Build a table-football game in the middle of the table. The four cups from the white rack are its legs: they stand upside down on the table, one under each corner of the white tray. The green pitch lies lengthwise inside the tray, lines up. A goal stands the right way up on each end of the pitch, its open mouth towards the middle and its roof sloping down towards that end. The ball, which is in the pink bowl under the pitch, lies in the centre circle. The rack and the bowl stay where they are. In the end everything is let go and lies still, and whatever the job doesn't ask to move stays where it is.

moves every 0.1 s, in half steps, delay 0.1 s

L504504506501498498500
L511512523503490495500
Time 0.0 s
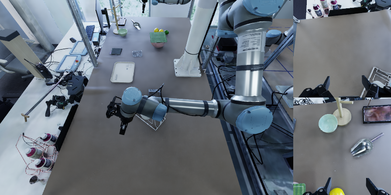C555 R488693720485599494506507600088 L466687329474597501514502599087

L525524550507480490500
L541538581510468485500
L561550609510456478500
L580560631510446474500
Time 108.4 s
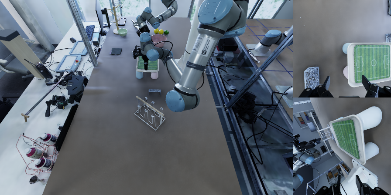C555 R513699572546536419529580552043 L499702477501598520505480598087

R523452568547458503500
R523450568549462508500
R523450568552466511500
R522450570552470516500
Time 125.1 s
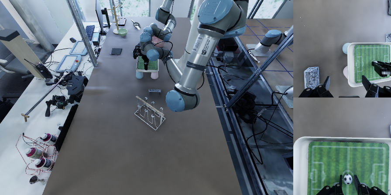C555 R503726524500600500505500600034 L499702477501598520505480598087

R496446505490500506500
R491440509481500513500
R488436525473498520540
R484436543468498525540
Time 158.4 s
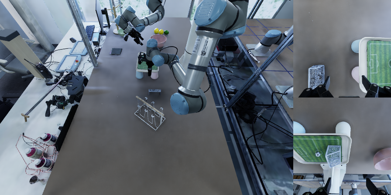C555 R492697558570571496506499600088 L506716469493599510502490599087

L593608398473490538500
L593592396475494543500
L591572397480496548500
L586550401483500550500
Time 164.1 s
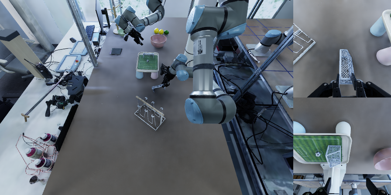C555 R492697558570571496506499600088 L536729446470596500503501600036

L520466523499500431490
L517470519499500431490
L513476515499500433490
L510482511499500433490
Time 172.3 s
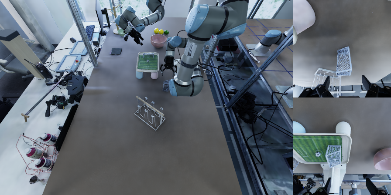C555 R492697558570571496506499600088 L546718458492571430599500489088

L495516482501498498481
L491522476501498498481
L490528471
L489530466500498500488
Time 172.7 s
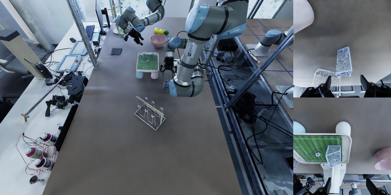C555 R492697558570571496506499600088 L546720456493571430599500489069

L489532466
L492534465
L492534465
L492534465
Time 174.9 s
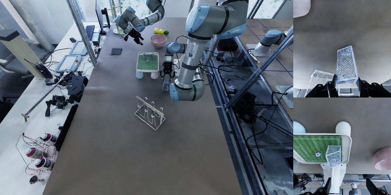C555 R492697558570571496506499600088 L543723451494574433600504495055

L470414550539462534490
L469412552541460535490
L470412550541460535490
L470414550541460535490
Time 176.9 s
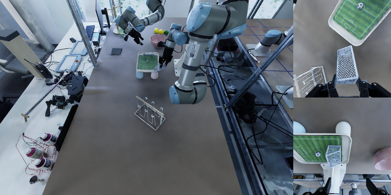C555 R492697558570571496506499600088 L534696467477594475575534557055

L497502505501498503490
L487510518505494509490
L472522536511486519490
L457538557518476528490
L443550579526466539490
L431560595535458548490
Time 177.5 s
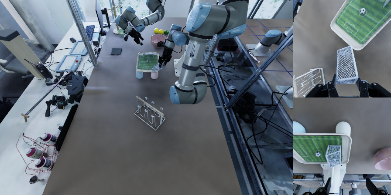C555 R492697558570571496506499600088 L530698472470593478568537563055

L424568610543452554490
L423570616553446556490
L427568618559444557490
L433564614565444555490
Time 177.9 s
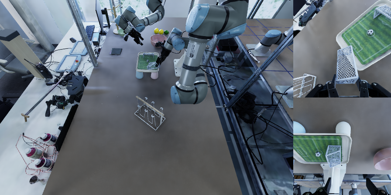C555 R492697558570571496506499600088 L521706485454588487545536582055

L441558605568444552490
L451550594566448547490
L461542579563454541490
L471534561553462532490
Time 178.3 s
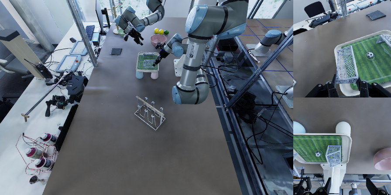C555 R492697558570571496506499600088 L514713498437578498518518597055

L479524543540472523490
L488516525526482515490
L493510514515490510490
L497506507507496503490
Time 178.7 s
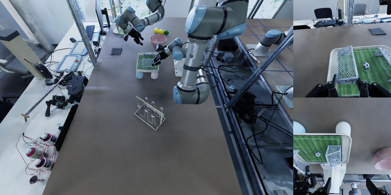C555 R492697558570571496506499600088 L512716503430572502506503600055

L498504504
hold
hold
hold
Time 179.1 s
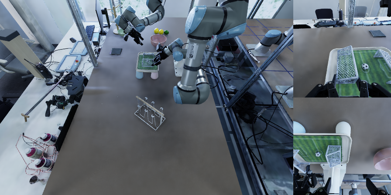C555 R492697558570571496506499600088 L512716503430571503506501600055

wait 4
L501510498
L501522498
L500532500
L500532500
L500530500
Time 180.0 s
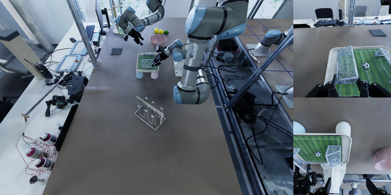C555 R492697558570571496506499600088 L512719503430572503506502600055

L501522498
L501518498
L503512499500500500515
L502508501500500500515
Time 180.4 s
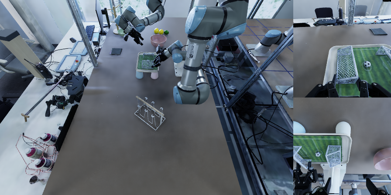C555 R492697558570571496506499600088 L511721503430571503506502600055

L502504501500500500515
L502502501502500501515
L502502501502500501515
hold
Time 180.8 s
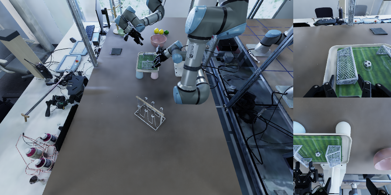C555 R492697558570571496506499600088 L511722503430571503506502600070

hold
hold
hold
hold
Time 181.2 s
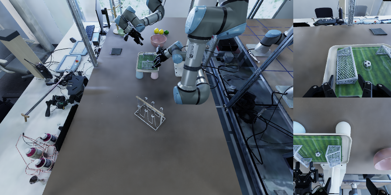C555 R492697558570571496506499600088 L512722503430571503506501600070

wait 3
L502488501
L504478500
L509448500
L515420501
L513394486500500500518
L509374471500500500518
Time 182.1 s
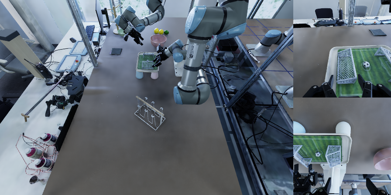C555 R492697558570571496506499600088 L513716503430571503506502600070

L503368437500500500518
L498368406500500500518
L497400417500500500511
L495430436
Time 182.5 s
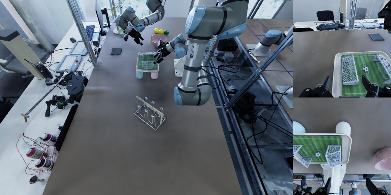C555 R492697558570571496506499600088 L513700495430571503506501600088

L496460461
L498478481
L498488490
L498494495
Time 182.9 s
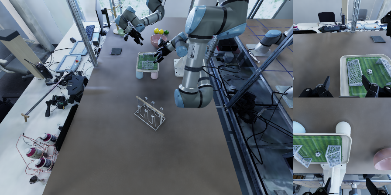C555 R492697558570571496506499600088 L513696491430571503506501600088

L499496497
hold
hold
hold
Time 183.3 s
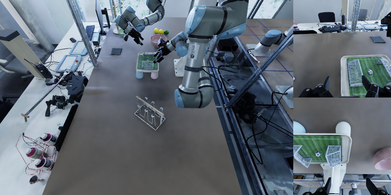C555 R492697558570571496506499600088 L513695490430571503506501600088

hold
hold
hold
hold
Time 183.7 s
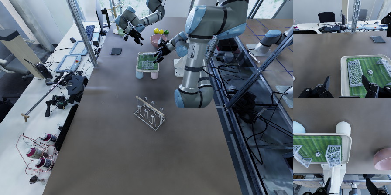C555 R492697558570571496506499600088 L513695490430571503506501600088

hold
hold
hold
hold
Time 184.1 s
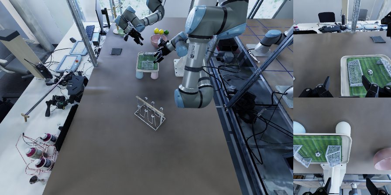C555 R492697558570571496506499600088 L513695490430571503506502600088

hold
hold
hold
hold
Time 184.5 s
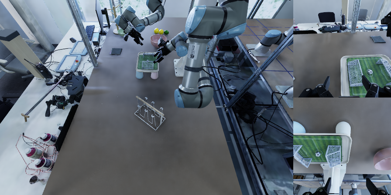C555 R492697558570571496506499600088 L513695490430571503506501600088

done
